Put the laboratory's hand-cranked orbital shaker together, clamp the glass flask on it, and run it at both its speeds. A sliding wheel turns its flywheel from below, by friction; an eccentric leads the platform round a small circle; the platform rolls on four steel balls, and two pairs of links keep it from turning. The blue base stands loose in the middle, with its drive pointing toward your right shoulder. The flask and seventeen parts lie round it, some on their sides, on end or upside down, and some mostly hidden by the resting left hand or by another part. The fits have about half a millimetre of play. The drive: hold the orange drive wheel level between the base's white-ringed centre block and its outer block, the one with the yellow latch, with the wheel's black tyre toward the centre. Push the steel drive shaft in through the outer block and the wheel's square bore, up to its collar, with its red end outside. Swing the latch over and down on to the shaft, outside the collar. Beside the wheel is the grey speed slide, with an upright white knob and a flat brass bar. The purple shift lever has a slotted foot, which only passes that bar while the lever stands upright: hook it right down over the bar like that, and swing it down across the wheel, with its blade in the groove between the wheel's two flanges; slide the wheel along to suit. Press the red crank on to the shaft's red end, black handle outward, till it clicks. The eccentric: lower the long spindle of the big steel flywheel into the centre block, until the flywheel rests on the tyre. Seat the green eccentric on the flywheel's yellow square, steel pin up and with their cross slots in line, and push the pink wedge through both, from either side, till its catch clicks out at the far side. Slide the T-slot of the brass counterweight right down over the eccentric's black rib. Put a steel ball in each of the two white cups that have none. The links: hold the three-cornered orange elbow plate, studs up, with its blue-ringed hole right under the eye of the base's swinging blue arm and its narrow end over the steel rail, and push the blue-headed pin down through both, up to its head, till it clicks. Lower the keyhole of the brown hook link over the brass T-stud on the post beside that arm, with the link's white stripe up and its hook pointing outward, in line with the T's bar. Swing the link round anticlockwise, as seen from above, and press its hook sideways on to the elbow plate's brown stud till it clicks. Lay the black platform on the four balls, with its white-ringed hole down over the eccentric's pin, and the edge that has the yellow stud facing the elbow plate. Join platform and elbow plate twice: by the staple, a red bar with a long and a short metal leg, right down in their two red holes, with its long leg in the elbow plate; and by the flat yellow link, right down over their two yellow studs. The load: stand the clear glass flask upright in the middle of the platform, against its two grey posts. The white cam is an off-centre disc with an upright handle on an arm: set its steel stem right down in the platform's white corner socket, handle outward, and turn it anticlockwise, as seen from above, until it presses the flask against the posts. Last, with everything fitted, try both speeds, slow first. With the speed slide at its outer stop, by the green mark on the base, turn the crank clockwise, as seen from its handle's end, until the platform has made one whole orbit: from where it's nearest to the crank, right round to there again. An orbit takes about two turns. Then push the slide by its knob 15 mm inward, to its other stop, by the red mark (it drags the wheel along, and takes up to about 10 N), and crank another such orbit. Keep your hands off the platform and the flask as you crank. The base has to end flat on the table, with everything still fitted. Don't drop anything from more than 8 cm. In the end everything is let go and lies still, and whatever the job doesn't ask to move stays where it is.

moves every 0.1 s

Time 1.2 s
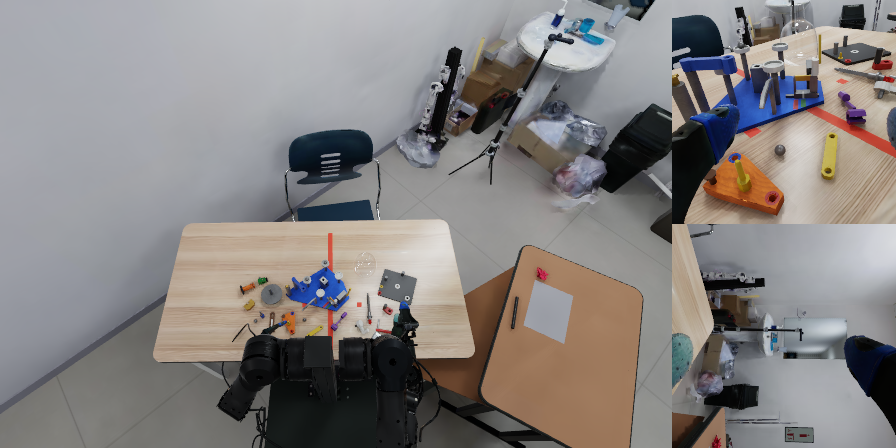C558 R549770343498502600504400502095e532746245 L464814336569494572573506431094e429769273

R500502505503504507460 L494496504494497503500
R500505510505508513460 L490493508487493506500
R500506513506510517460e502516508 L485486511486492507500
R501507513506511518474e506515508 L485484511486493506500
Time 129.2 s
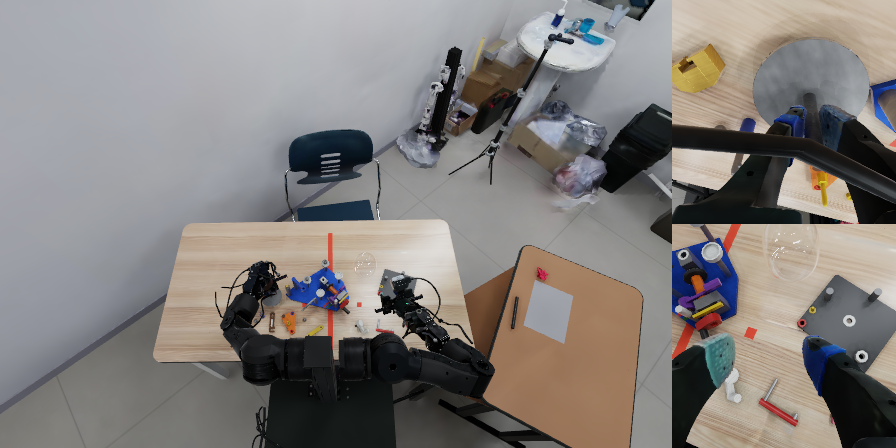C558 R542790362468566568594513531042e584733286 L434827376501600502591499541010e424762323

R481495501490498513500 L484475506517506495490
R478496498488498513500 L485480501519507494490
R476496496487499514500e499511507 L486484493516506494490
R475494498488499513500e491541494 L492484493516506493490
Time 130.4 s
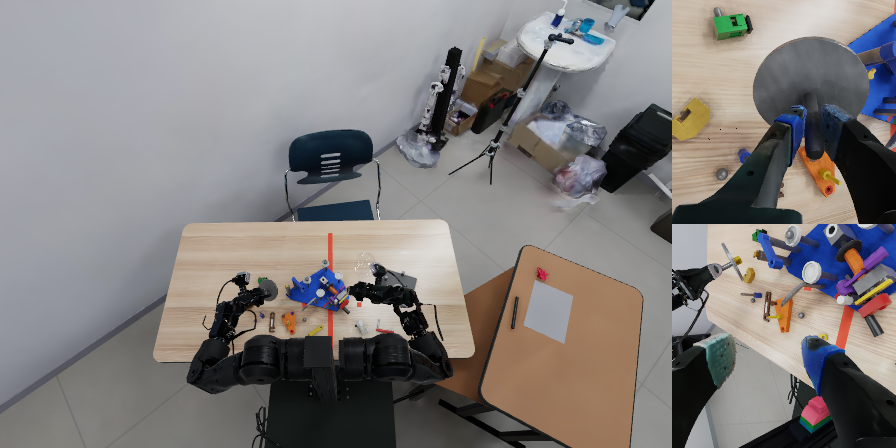C558 R509784360426559531565575511041e566766295 L433809371536572560590457497010e410758288

R469497502488500514500 L513484492517507493490e512509475
R468499502488499515500e467522511 L517486492518506491490
R469500502488499515500e465520509 L519486492518506492490
R468505504490500512500 L519486493517506492490
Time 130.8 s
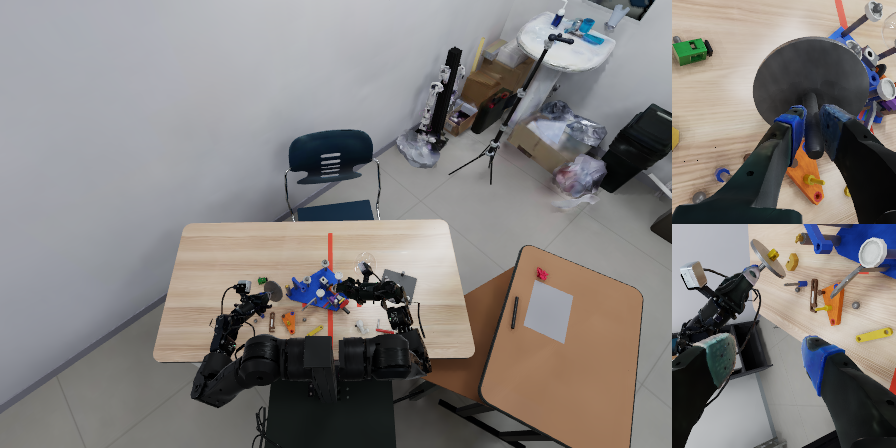C558 R495784360414547521548588498041e555773299 L439805367549553570584451478010e414761280

R467509506491500510500 L520484494518506492490
R479507503495500505500 L521484495518506492490
R494503503e479507499 L522485495518506491490
R502501502e482506497 L523486495518506491490
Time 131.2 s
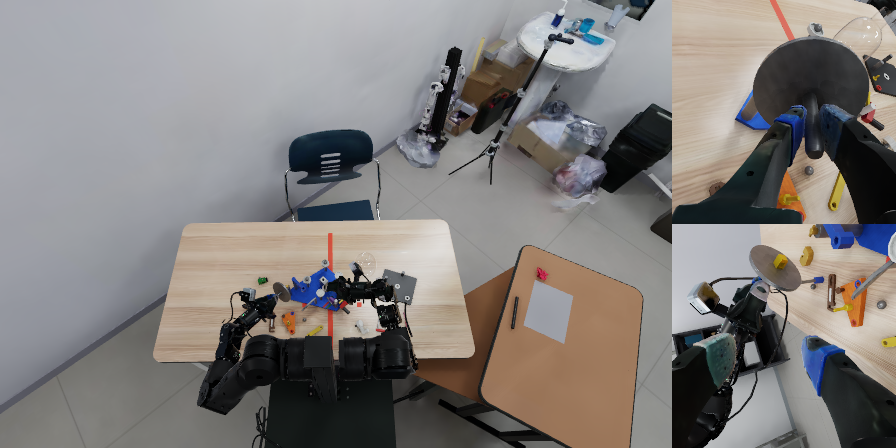C558 R488786361411543518542590493041e547776301 L447801363560530574576451458010e418763277

L525486495518506491490
R501502500 L526485496518506491490e495499508
R501502500 L527485496518507491490
R501501500 L527485497518508493490
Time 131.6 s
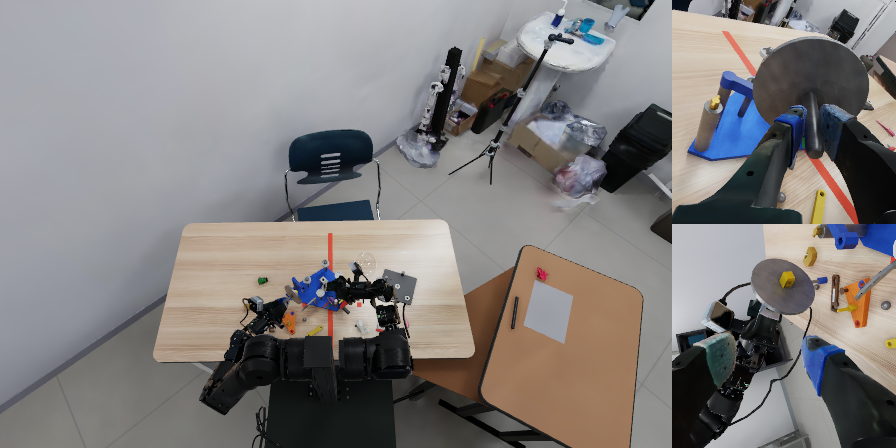C558 R488786361411542518542591493041e545777301 L458798359568507573567454442010e419764278

Re492502498 L526484499519507493490
Re492502499 L525483501519507492490
L522485502516506492490e504509520
L518486504513504494490
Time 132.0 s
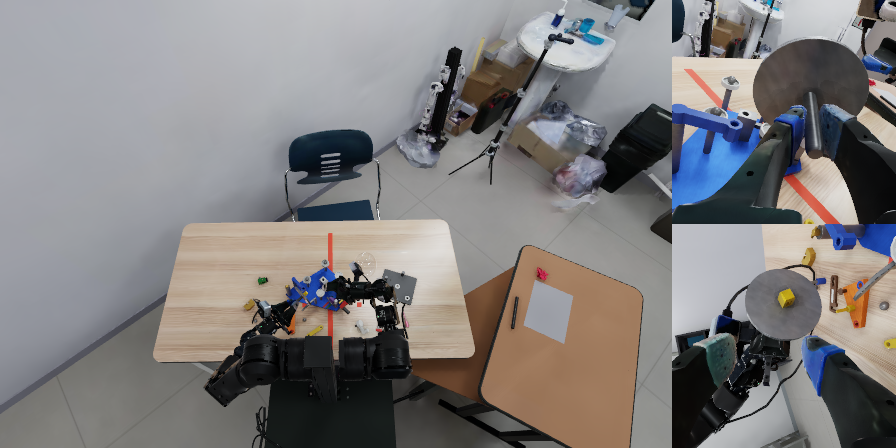C558 R488786361411543518542590493041e543777301 L466796357574488566558462428010e419767284

L511489505509502496490
L509488506508501496490
L509489505508502496490e497501516
L509489504508502496490e496499519
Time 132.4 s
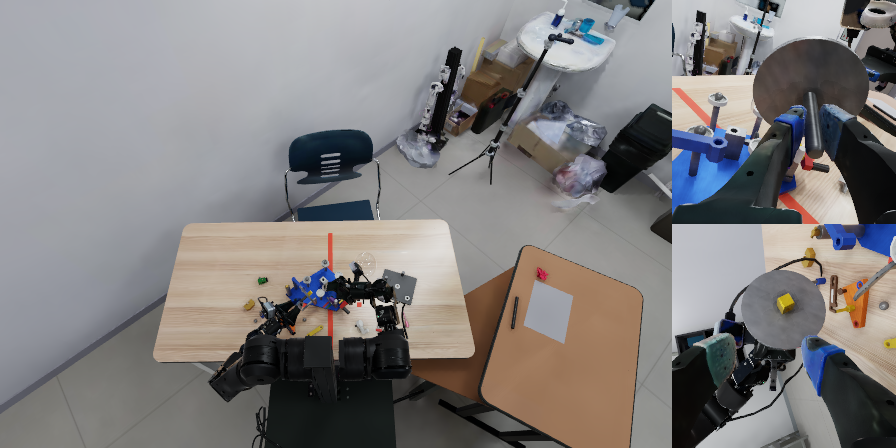C558 R488786361411543518542590493041e543777301 L470795356575480563554465424010e421769287

L508490504508503497490
L505489506508502497490
L507489506508501497490
L508489505508501497490e499500516
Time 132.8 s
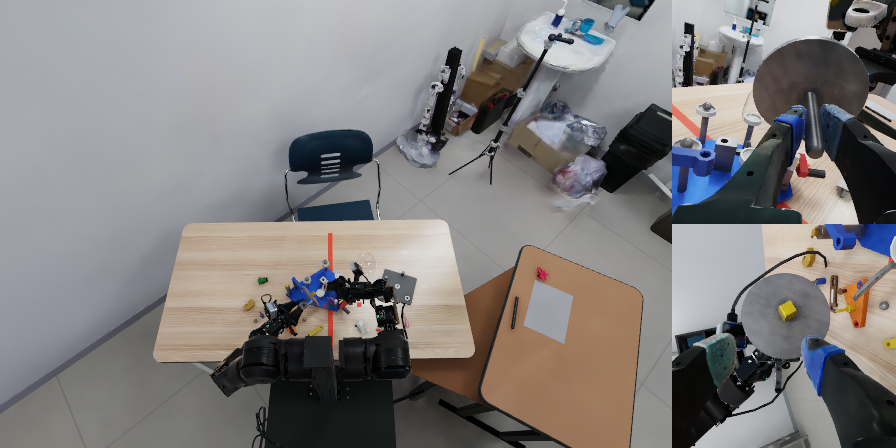C558 R488786361411543518542590493041e543778301 L473794356576474559552470420010e421769291

L506490504505501497490e497498514
L502491505503501498490
L497491507503499499490
L499492506503500499490
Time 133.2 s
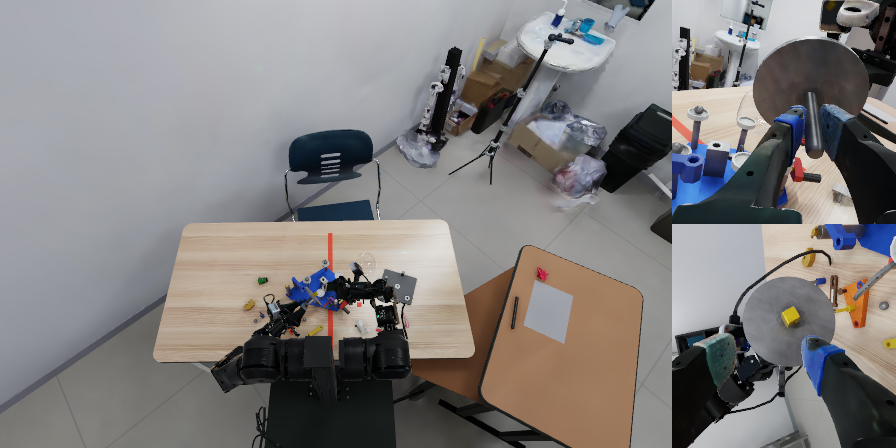C558 R488786361411543518542590493041e543778301 L474794356577473558551470419010e420769293

L499492505503500499490
L499492505503500499490
L500494503
L500496502
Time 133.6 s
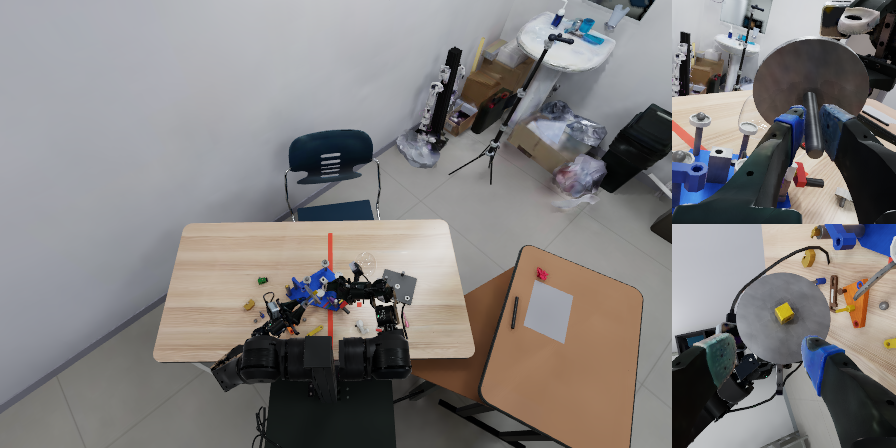C558 R488786361411543518542590493041e543778301 L474792357577471558551471419010e420769293

L500497501
L500498501
hold
hold
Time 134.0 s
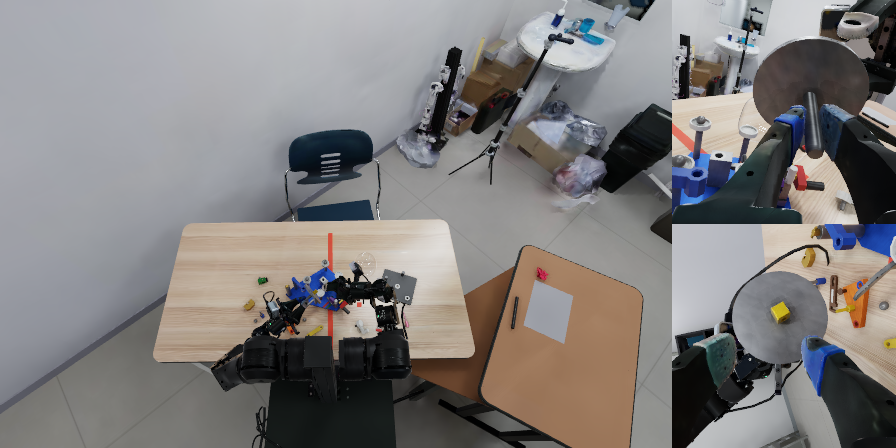C558 R488786361411543518542590493041e543778301 L474792357576471557550472418010e420769294

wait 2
R500504500498500502500 L499502498504498503490
R499507500498500503500 L498503497507496506490
R498509499497501503500 L498505497507496507490
R498505499 L500504496509496508490
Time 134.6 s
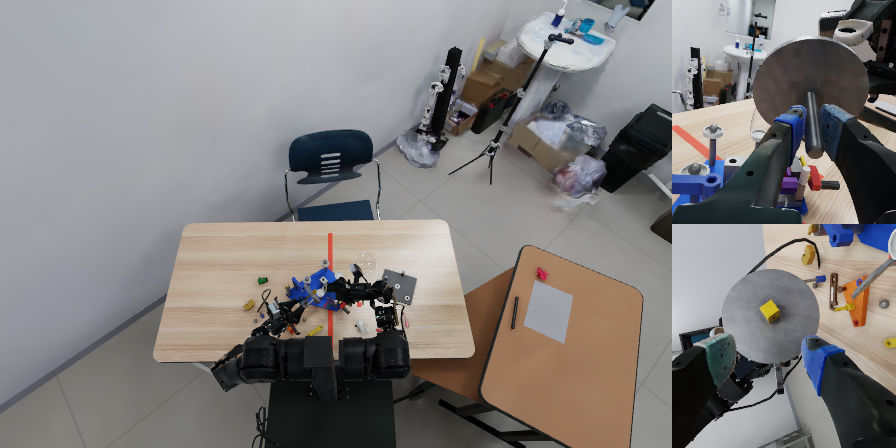C558 R488788360411541517540591491041e542778300 L474792357576471557555484418010e420769294

R500501500 L501504496511495510490
L501502497512495510490e498498501
L501501496513496509490e498498502
L502499496513497509490
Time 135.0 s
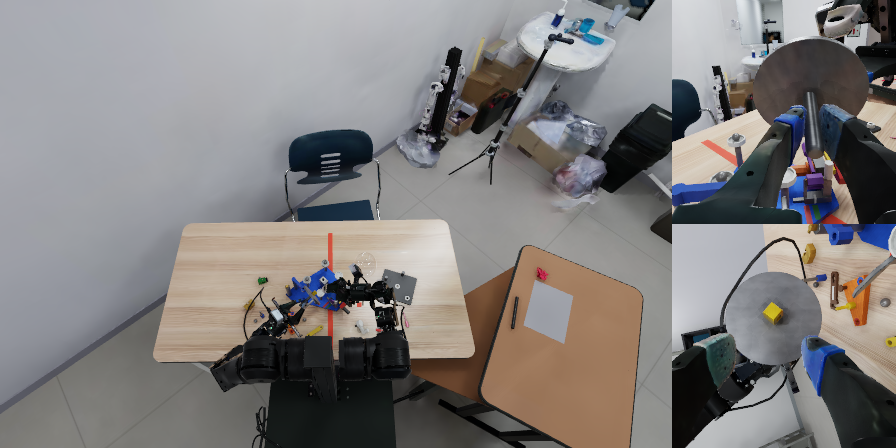C558 R488788360410541517540591491041e542778300 L474793356576471558562507422010e420768293

L503498499514496510490
L503497500515495510490
L502499500514495510490
L502500500514495510490
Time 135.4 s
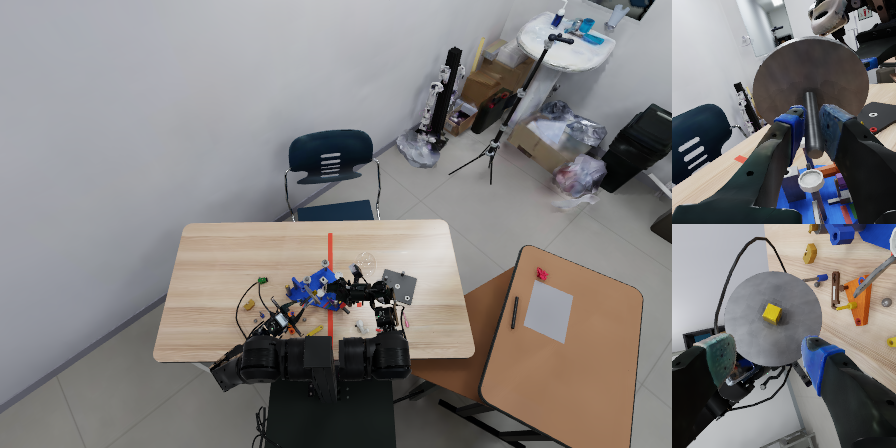C558 R488788360410541517539591490041e542778300 L474792356577471557563532430010e420768293

L502501500514495510490
L502501500513496510490
L502500500513495510490
L501500500514495511490
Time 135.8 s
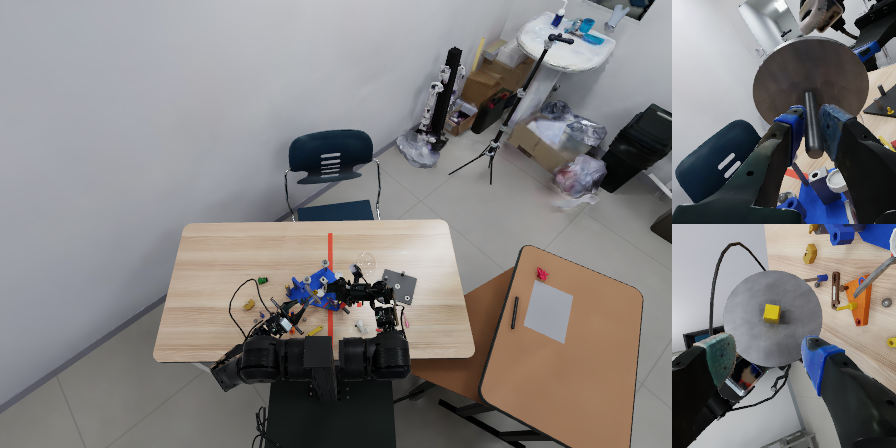C558 R488788360410541517539591490041e542778300 L475792356578471556561554442010e420769293

L501501499514495510490
L501503499507497506490
L500503500501498502490
L501502499
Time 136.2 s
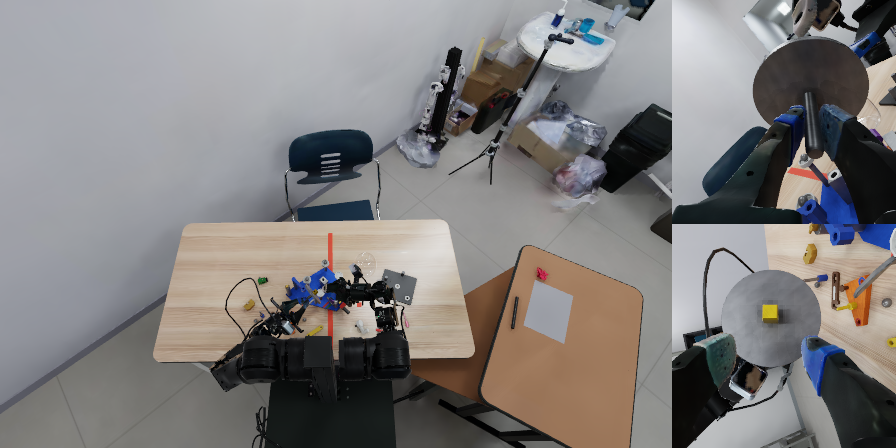C558 R488788360410541517539591490041e542778300 L475792357578472555559563450010e420769293

L501502499
L500502499
L500502500
hold
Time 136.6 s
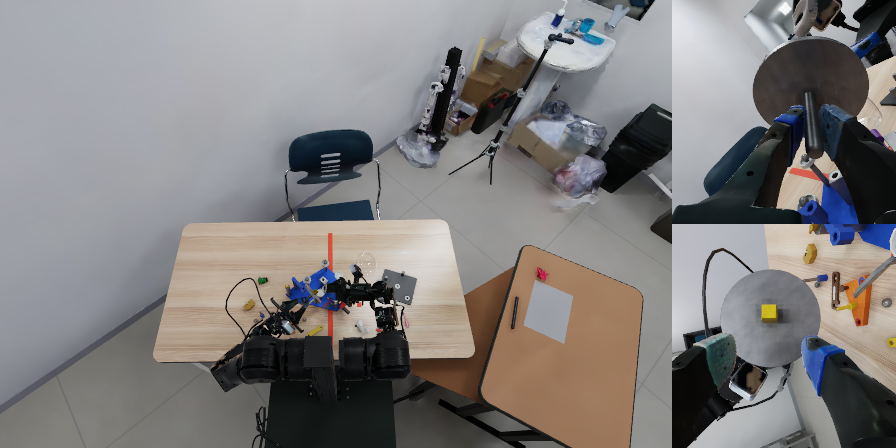C558 R488788360410541517539591490041e542778300 L475792357578472555559564450010e420769293

hold
hold
hold
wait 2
R493503502500500500487
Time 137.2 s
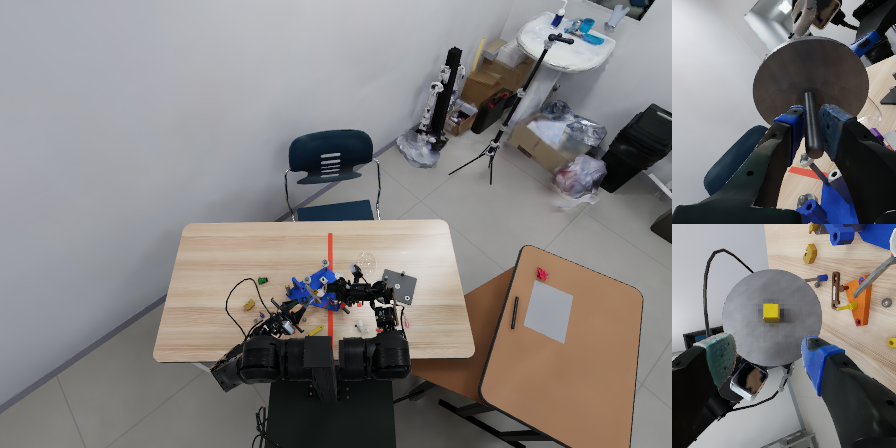C558 R488789361410540517539591490039e542778300 L475792357578472556559564450010e420769293

R488505504501501500487
R486504504501501501492
R491502502
R493502502
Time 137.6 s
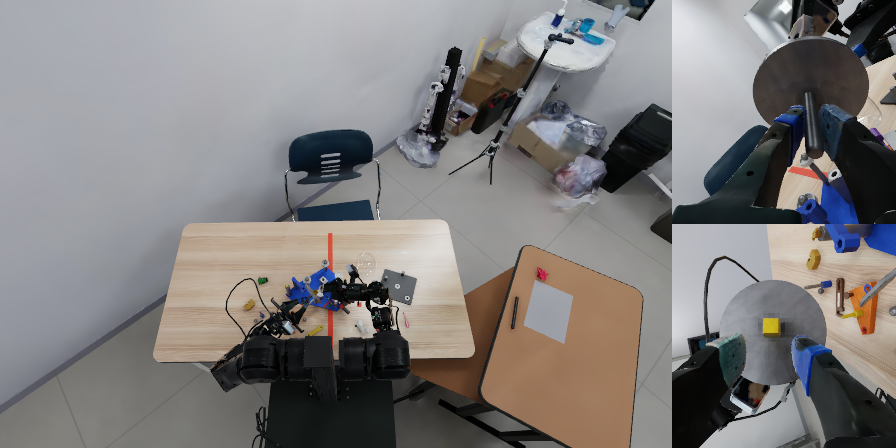C558 R484790362410539519538592489029e540778300 L475792357578472556559564450010e420769293

R493503502
R491503501
R492503501
R494502501
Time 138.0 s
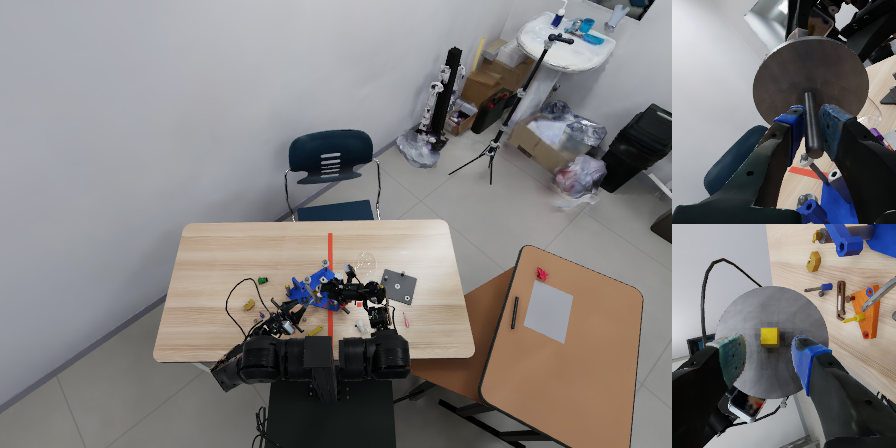C558 R482791363410539519538592489029e538778301 L475792357578472556559564450010e420769293

R495502501
R495501501
R495500501501499499472
R497500501501499499472
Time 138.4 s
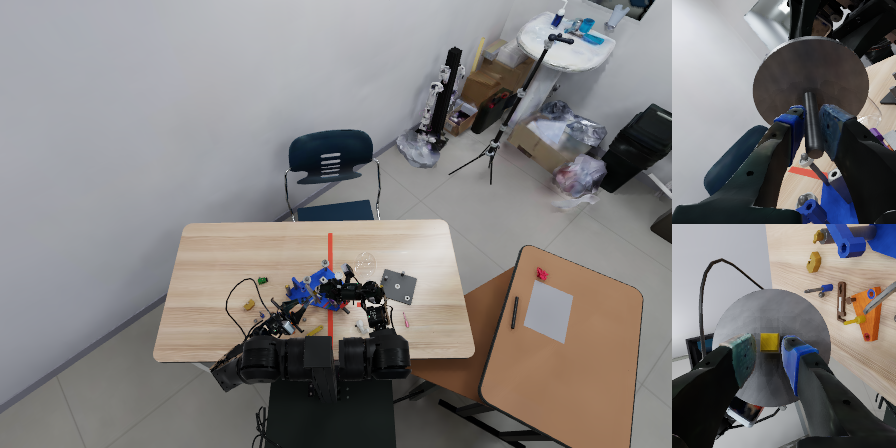C558 R480792363410539519538592490014e537778301 L475792357578472556559564450010e420769293

R499500500500500500485
R499500500500500500489
R499500500500500500489
R499500500501500500489
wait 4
L499499503501500500514
L498499506502499501513
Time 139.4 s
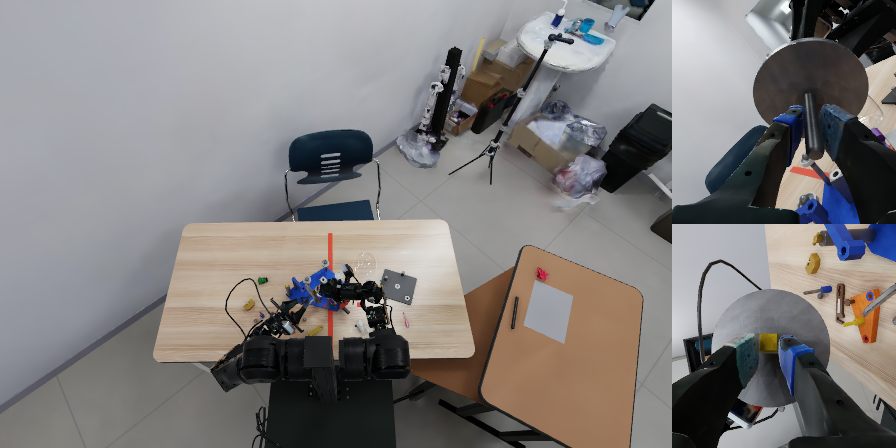C558 R480792364411540520539592491012e537779301 L475792357578471556559564451016e420769293

L492503499500499501510
R499498498 L486506494
R499498498 L485509491
R499498499 L486510492498499502500
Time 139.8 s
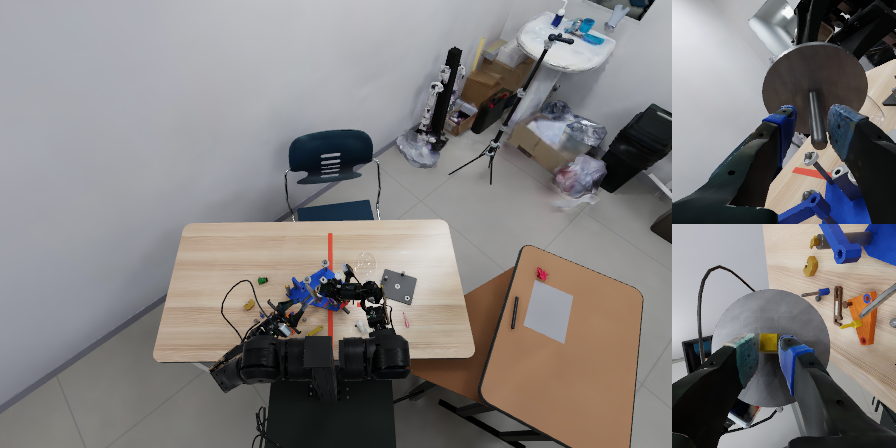C558 R480792364411540520539591491012e537779301 L472792355578470555559564451021e420768293

L488508493
L489507494
L491507495
L491506496
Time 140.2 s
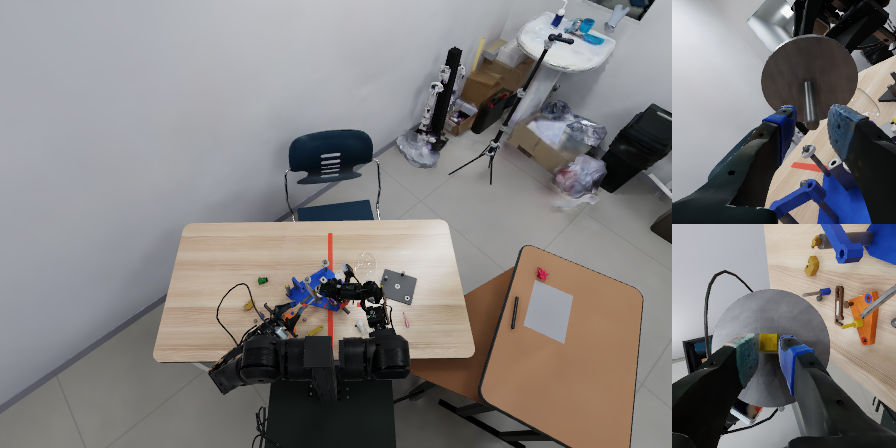C558 R480792364411540520539592491012e537779301 L469793352578470555559564451021e419768291

L491506496
L491506496
L493505497
L495504499
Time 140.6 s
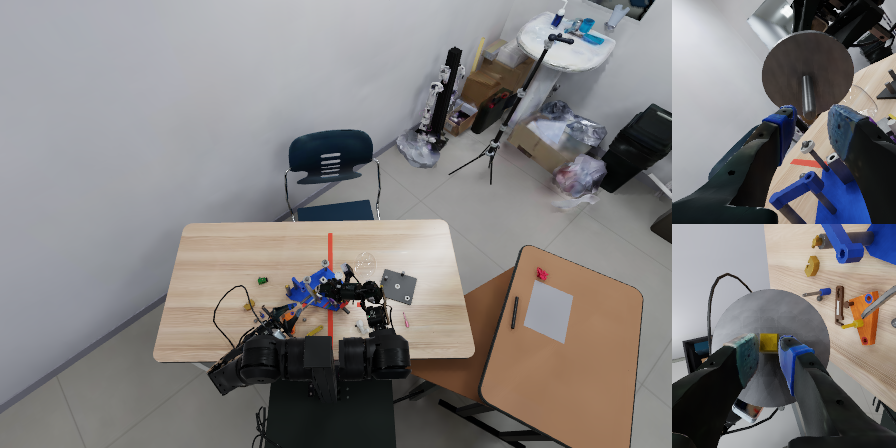C558 R480792364411540520539592491012e537779301 L467794351578470555559564451021e419767291

L496503500
L497503500
L497503500
L497503500
L497503500
L498502500
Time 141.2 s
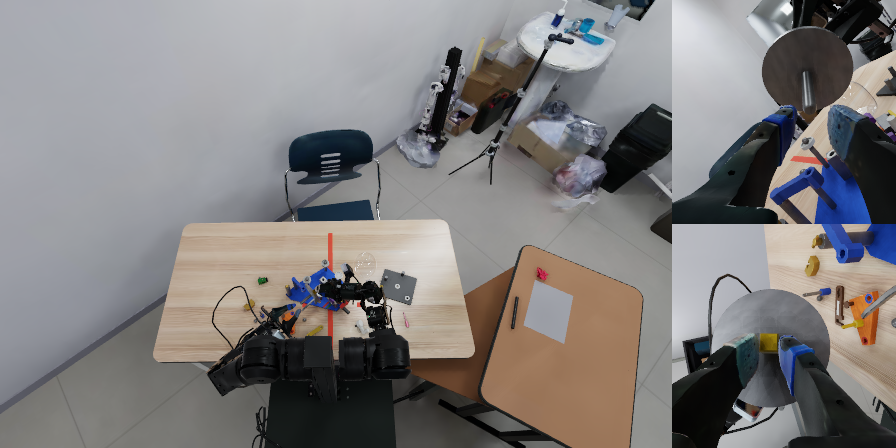C558 R480792364411540520539592491012e537778301 L467795351578471556559564451021e418767290

hold
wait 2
R502502503505496495490 L497499503492497499500
R504504505511493491490 L494498505485493499500
R505504510516492489490 L492498503482492500500
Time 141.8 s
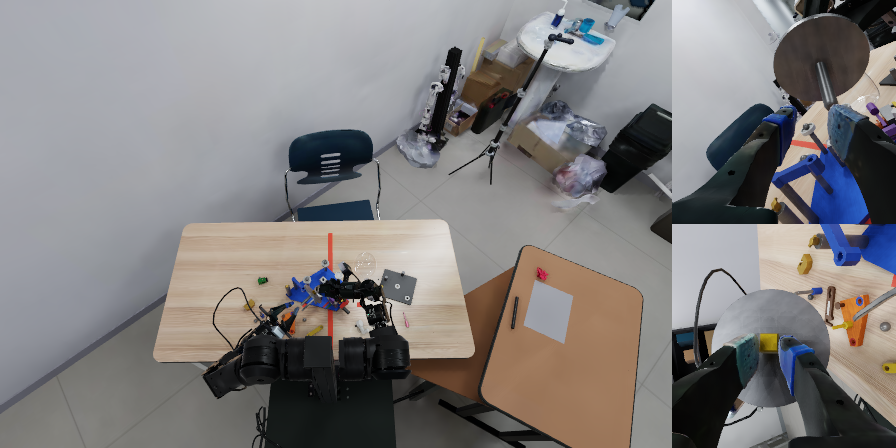C558 R480793364412544518545589502012e539778304 L465795353573478565563557448021e416764288

R505503512516492489490 L490499501482492500500
R503502514515492489490 L487499502482492500500
R503502516516492489490 L486499503482492500500
R504502517516493489490 L484498503483492501500
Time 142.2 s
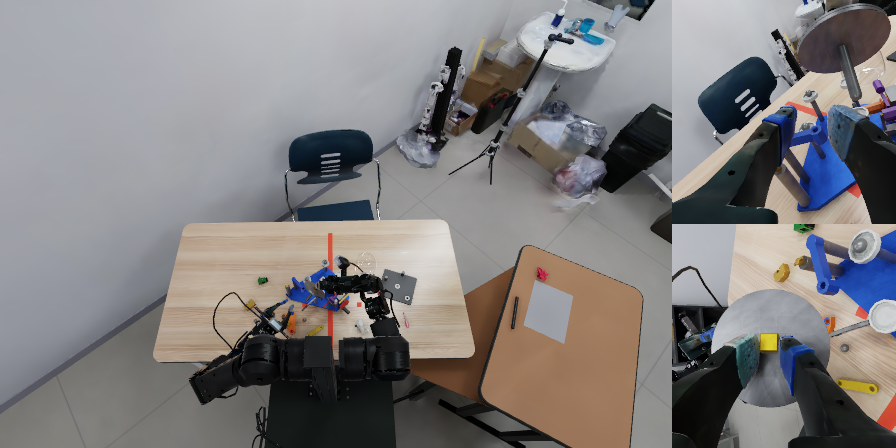C558 R481793369417552518555579526012e541776310 L459794355563495577571544444021e410756284

R504502517516493489490e511492518 L484498503483492501500
R504502519516493490490e511491519 L483498504482492500500
R505502520516493489490 L484497505482492500500
R505503520516493489490 L484497505482492500500
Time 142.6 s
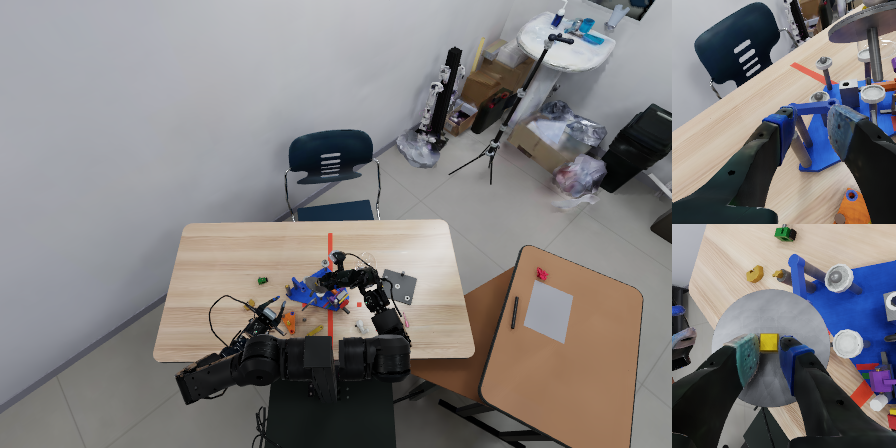C558 R482794374422560519561563548012e544773316 L452793358552515584579530446021e404746284

R505502521517493490490 L484497505483492500500
R506504521516493490490 L485498504483492501500
R506505520516493489490 L485498505482493501500
R505505520516493489490 L486497505482493500500
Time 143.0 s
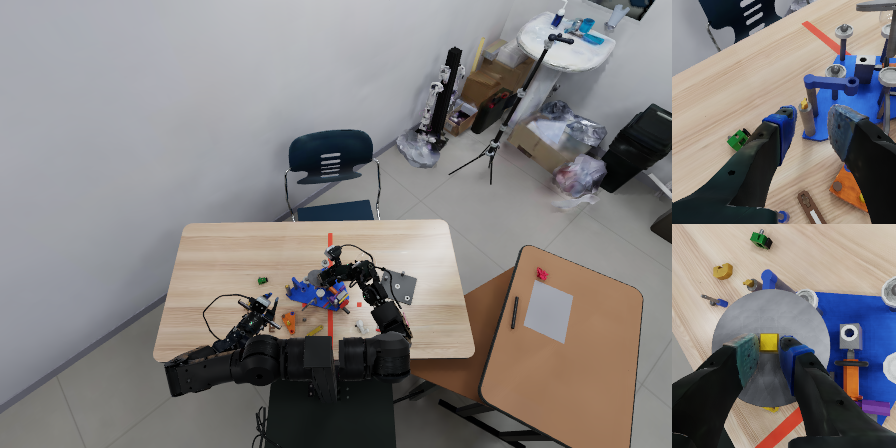C558 R483796381429566524562543566012e544771321 L445792361541535584586516451021e401735288

R505506519516493490490 L486496505483492501500
R505507518517493490490 L489497503483492501500
R506509517517493489490 L489498504483493501500
R505510515516493490490 L491498504483493500500
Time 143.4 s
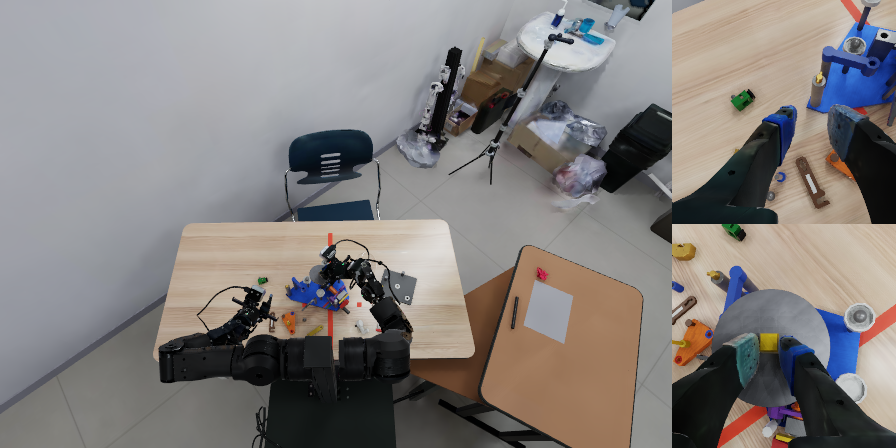C558 R484800386435570531557518580012e545769323 L440792362531556577592504461021e399725294

R505510514515494490490 L492496504484493501500
R504506510510496494490 L497494504491496500500
R502505507506498497490 L500494504
R503505507504500498490 L501498502
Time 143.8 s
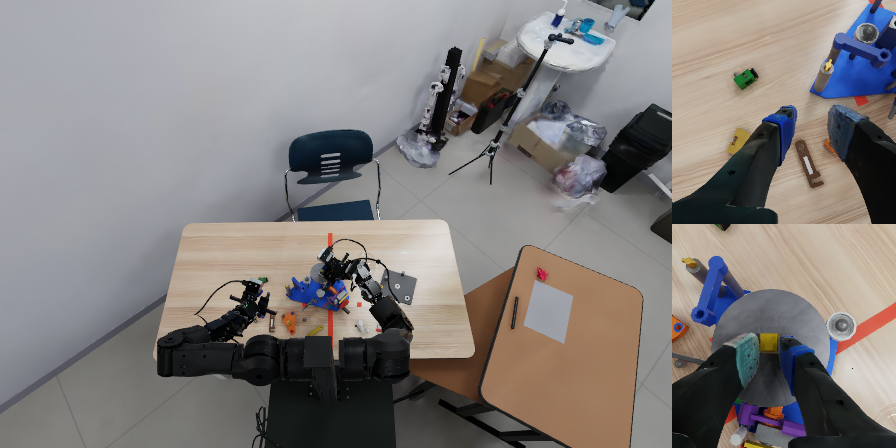C558 R485803388438571535554506584012e545769324 L438791363526565571594500466021e400720296

R503507505503500498490 L502498501
R502507505504499499490 L502498501
R502507504504499499490 L502498501
R503508503503500498490
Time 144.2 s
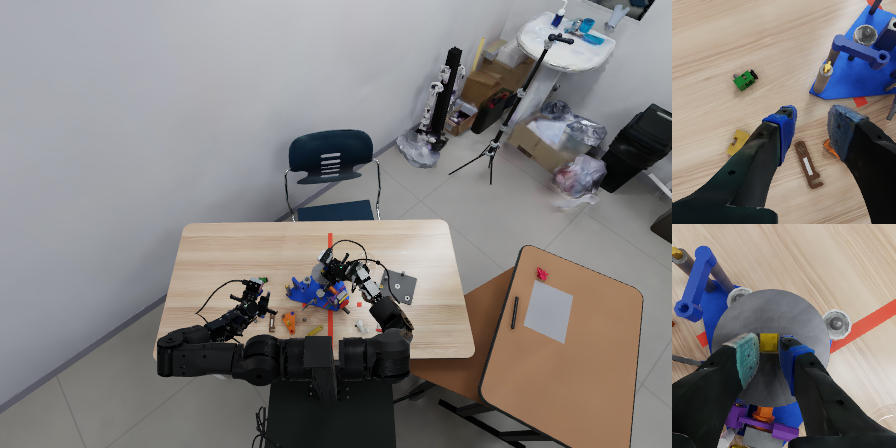C558 R485806389439570536553502585012e545769324 L438791363526565571594500465021e400720296

R503507503e505496503
R502504503e505496504
R503500505 Le500504496
R503497506 Le500504496
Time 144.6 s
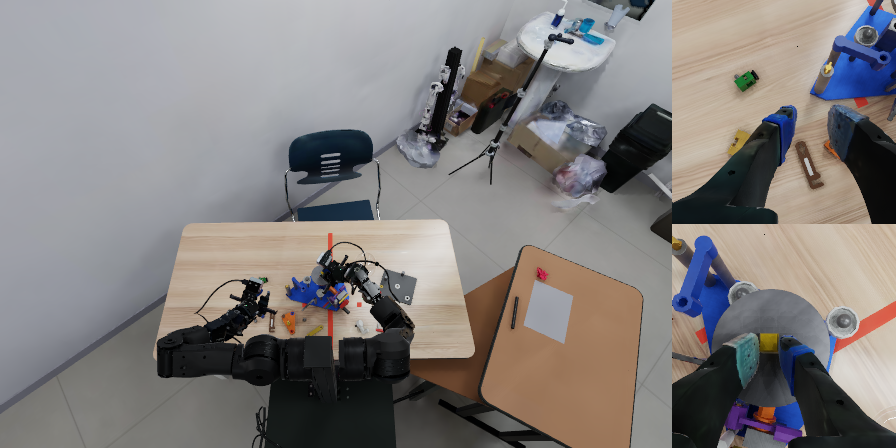C558 R485808388439571535552501586012e546768324 L438791363526565571594500466021e400721296

R503497506
R503497505 L500498502
R502497505 L500502499
R502498504 L500502499
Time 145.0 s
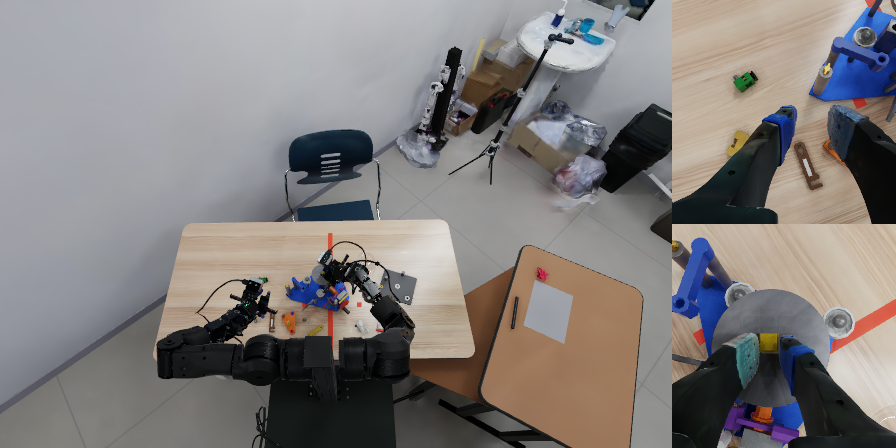C558 R485808389439571536552501585012e546768324 L438790364527564572594500465021e399721295

R501499503
R501500502
hold
hold
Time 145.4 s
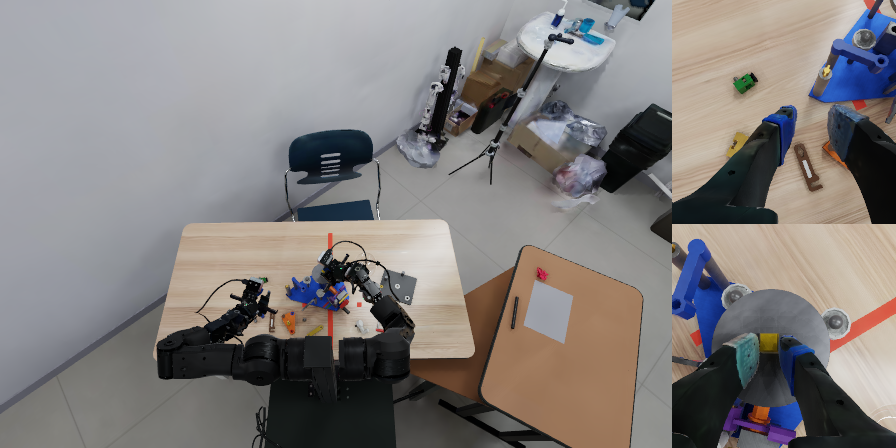C558 R485808389439570537552500585012e546768325 L439790364527564572594500465021e399722295

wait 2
R499500501500500501490
R498501502500500502490
R499504501
R499506500
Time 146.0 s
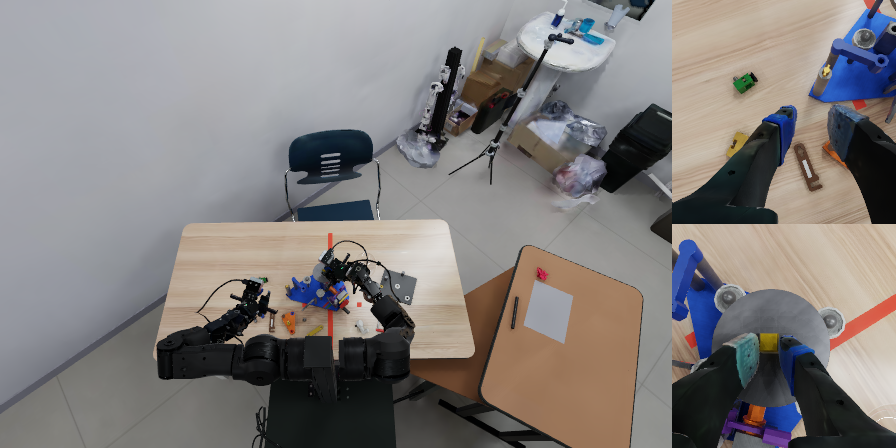C558 R486808391439570538554500584012e546768325 L439790364527564572594500465021e399722295

R497504498
R497503497
R497501497
R497502497e502498502
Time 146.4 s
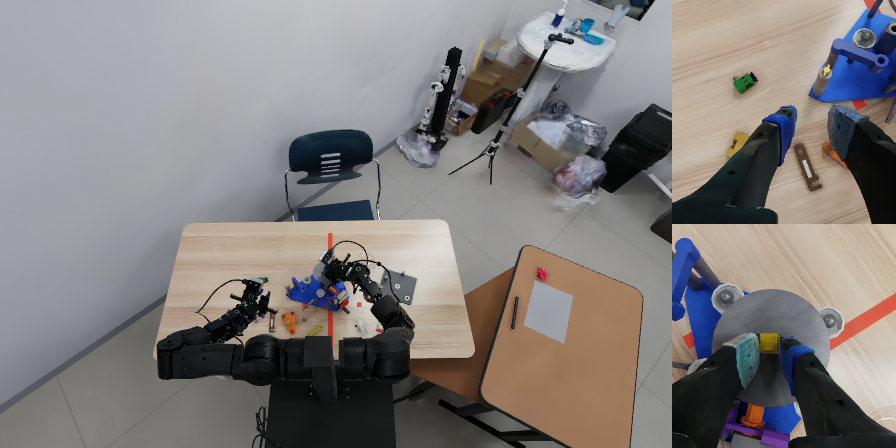C558 R486809391439569539554500584012e546768325 L439790364527564572594500465021e399722295

R497502497
R498500498
hold
hold
hold
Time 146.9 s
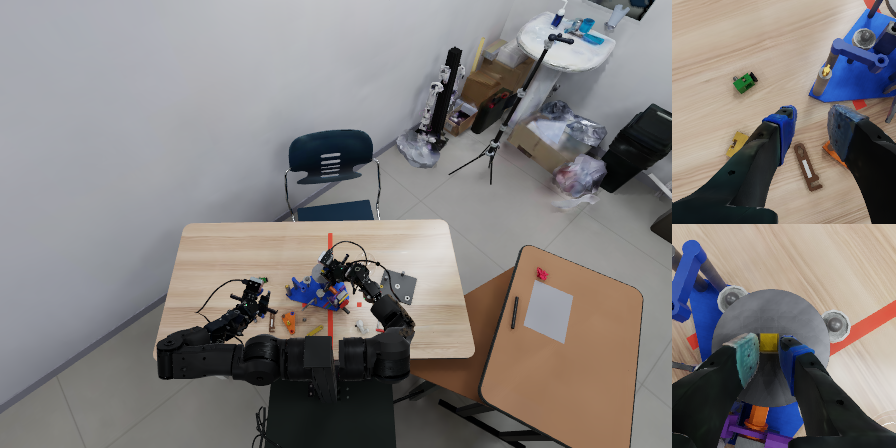C558 R485809390438569538553501585012e546768325 L439790364527564572594500465021e399722295

hold
hold
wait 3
R500501501
R500502500
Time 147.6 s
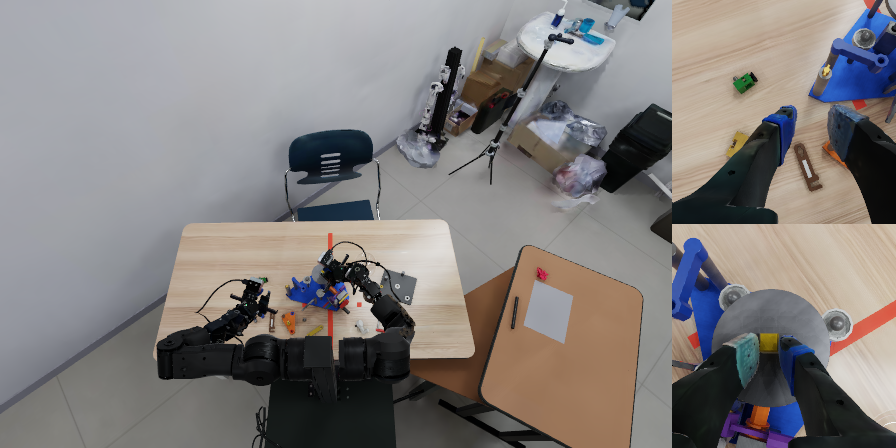C558 R485809390438569537552501585012e546768325 L439790364527564572594500465021e399722295

R500504501
R500506501
R501509500
R500509500
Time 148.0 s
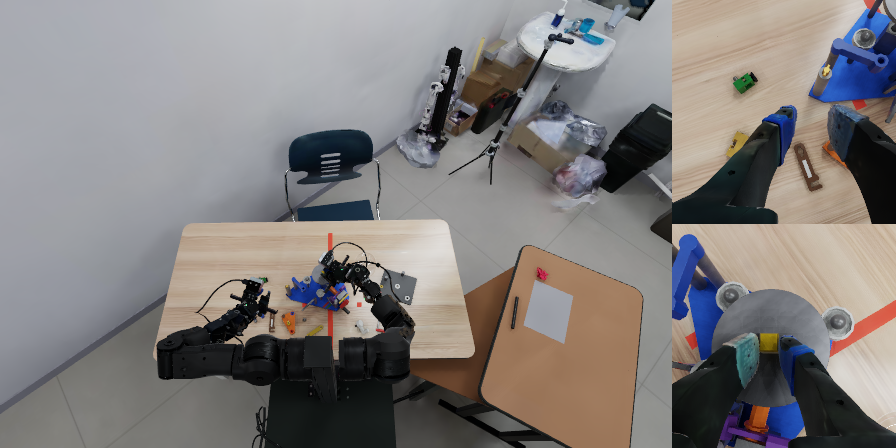C558 R485811390438569537553502585012e546768325 L439790364527564572594500465021e399722295

R500509500
R500509500
R500509500
R500508500
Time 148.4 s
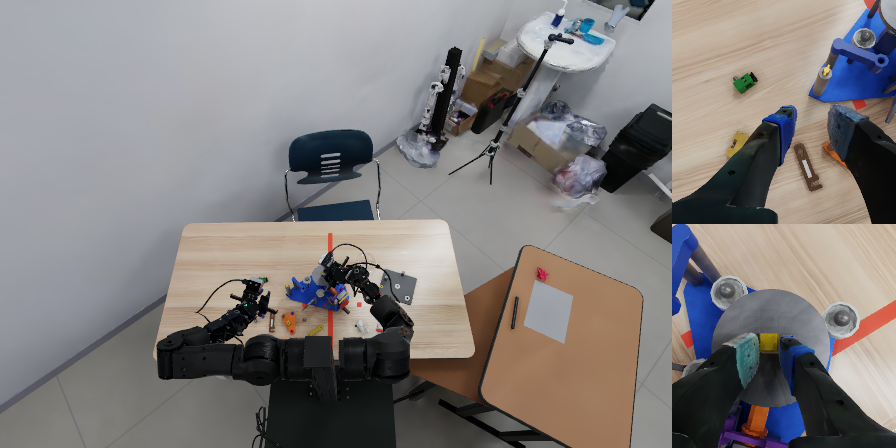C558 R485814390438569537553502585012e545768325 L439790364527564572594500465021e399722295

R500508500e501497503
R500509500e501497503
R501506501
R501507501
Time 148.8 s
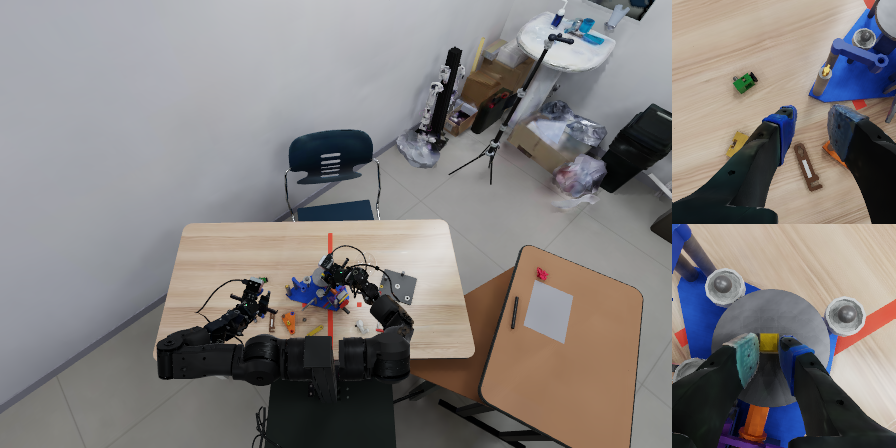C558 R485817390438569538553501585012e545767326 L439790364527564572594500465021e399722295

R500508501
R501508501
R500507500
R500508500
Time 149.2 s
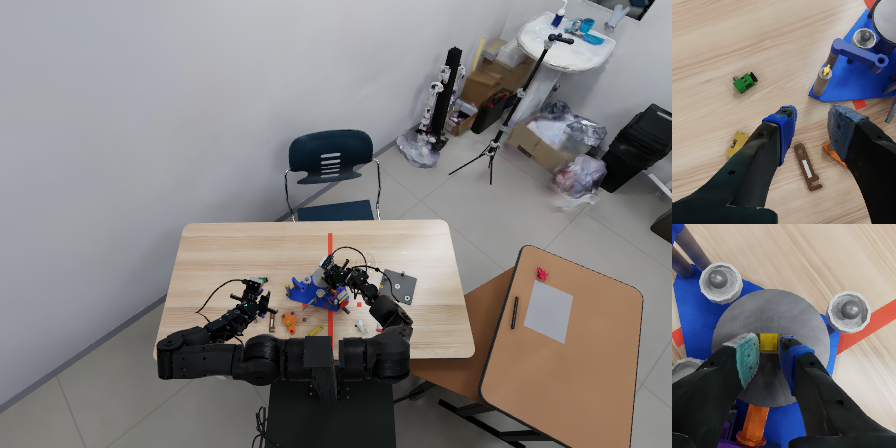C558 R485819390438569538553502585012e545768326 L439790364527564572594500465021e399722295

R500508500
R500508500
R501508501
R500508500
